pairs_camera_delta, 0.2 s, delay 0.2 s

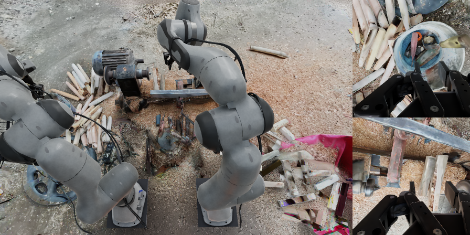R -8 -253 1026, -18 50 85, -96 10 -26, 48. L -731 -109 1078, 1 51 86, -100 2 0, 32. Camera 1245, -1 -38 -92

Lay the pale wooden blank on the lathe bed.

R: position x=+35 y=+53 z=-19 rotation rx=+1.4 ry=-1.0 rz=-5.0 grip=+1 | L: position x=-1 y=+1 z=-1
